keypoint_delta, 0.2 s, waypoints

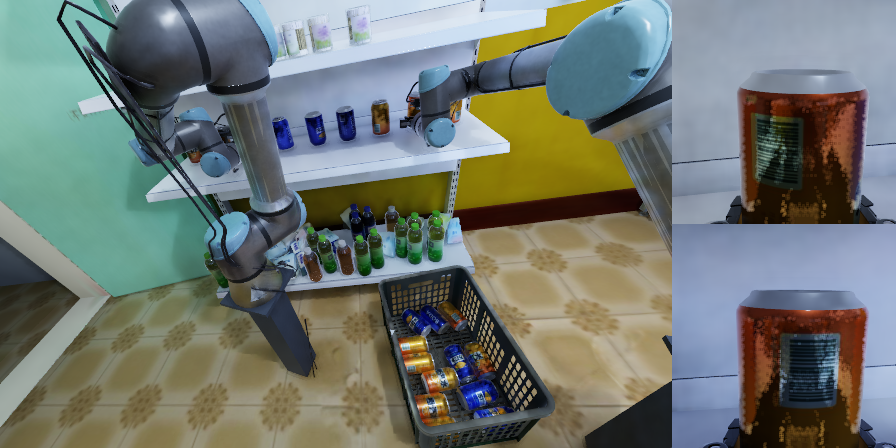R 238 333 988, 3 17 99, 100 8 -4, 67. L -393 320 1010, 7 17 98, 99 7 -9, 67. Camera 367, -11 61 78, 98 18 0

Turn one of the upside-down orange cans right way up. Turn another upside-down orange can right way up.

R484465491521451504476504503 L486470493476504503522452502
